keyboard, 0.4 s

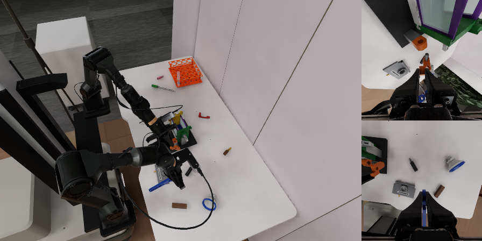R -16 818 377, 21 97 12, 49 0 -87, 8. L -47 855 542, 55 73 -40, 82 -56 10, 13. Camera 959, 0 78 63, 100 0 0

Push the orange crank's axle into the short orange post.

R> x8 L> a1 f1 w5 k6 q8 j5 x13
